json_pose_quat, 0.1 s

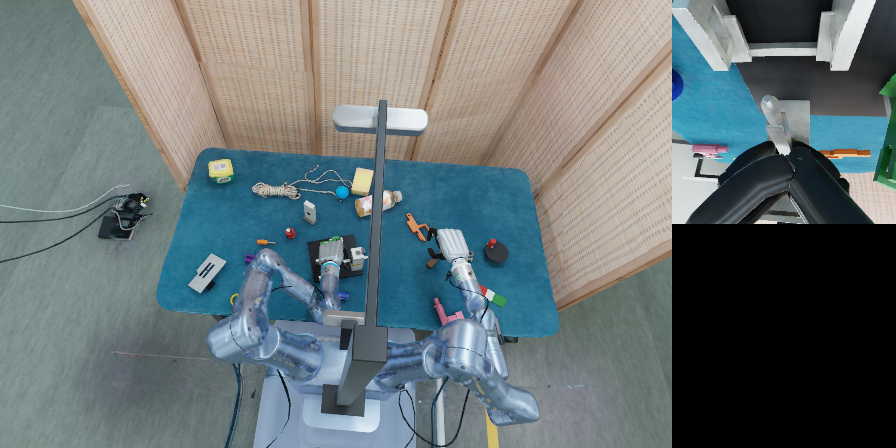R 396 -243 179, 16 74 -66, 93 12 36, 22, tips -29 100 108, -51 117 133, -52 87 95, -55 85 65, -70 83 53. L 363 15 61, 9 -72 -68, 98 19 -6, 15, tips 19 102 110, 43 111 135, 38 76 82, 48 74 63, 62 70 51. Camera -155 32 1297, 47 2 -88, 8 -100 2
{"right": {"position": [0.396, -0.243, 0.179], "rotation": [0.173, -0.547, -0.728, -0.375], "gripper": 0.022, "thumb": [-0.029, 0.100, 0.108], "index": [-0.051, 0.117, 0.133], "middle": [-0.052, 0.087, 0.095], "ring": [-0.055, 0.085, 0.065], "little": [-0.070, 0.083, 0.053]}, "left": {"position": [0.363, 0.015, 0.061], "rotation": [0.288, 0.576, 0.714, -0.275], "gripper": 0.015, "thumb": [0.019, 0.102, 0.110], "index": [0.043, 0.111, 0.135], "middle": [0.038, 0.076, 0.082], "ring": [0.048, 0.074, 0.063], "little": [0.062, 0.070, 0.051]}}

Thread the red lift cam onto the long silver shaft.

{"right": {"gripper": 0.027}, "left": {"position": [0.363, 0.019, 0.068], "rotation": [0.286, 0.574, 0.718, -0.272], "gripper": 0.020, "index": [0.043, 0.110, 0.135]}}
